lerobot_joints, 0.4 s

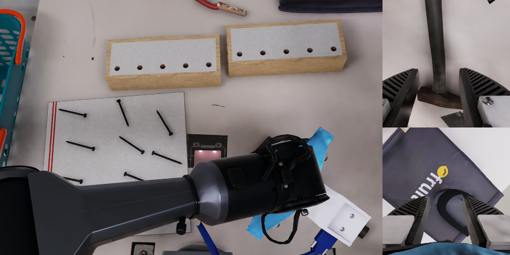R joints -10 57 -18 -42 -35 80, 330 -244 223, 97 23 -11, -8 69 72, 50. L joints -72 110 -80 10 55 51, 170 -96 56, 21 -14 -97, -77 59 -25, 47. Camera 1 -1 708, 37 8 -93, 4 -100 -7
{"right_j1.pos": -10.2, "right_j2.pos": 57.0, "right_j3.pos": -17.7, "right_j4.pos": -42.4, "right_j5.pos": -35.2, "right_j6.pos": 80.4, "right_grip.pos": 52, "left_j1.pos": -72.3, "left_j2.pos": 109.6, "left_j3.pos": -80.3, "left_j4.pos": 10.2, "left_j5.pos": 54.8, "left_j6.pos": 50.7, "left_grip.pos": 49}

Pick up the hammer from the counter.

{"right_j1.pos": -10.2, "right_j2.pos": 56.9, "right_j3.pos": -17.7, "right_j4.pos": -42.4, "right_j5.pos": -35.0, "right_j6.pos": 80.4, "right_grip.pos": 51, "left_j1.pos": -71.6, "left_j2.pos": 113.6, "left_j3.pos": -79.6, "left_j4.pos": 10.7, "left_j5.pos": 49.9, "left_j6.pos": 49.9, "left_grip.pos": 39}
